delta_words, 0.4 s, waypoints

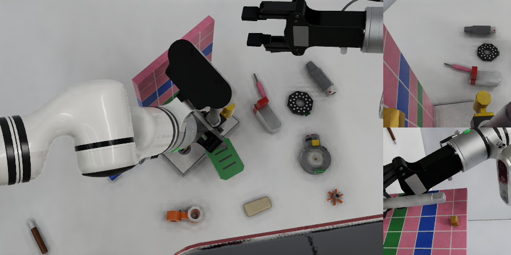R 87 529 347, -95 24 19, -23 -97 10, 48. L 27 690 269, 34 86 37, 66 6 -74, 30. Camera 831, 0 93 36, 100 0 0

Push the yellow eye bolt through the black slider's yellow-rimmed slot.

R right 0 tipaway 0 open 1 L down 11 tipaway 0 close 30
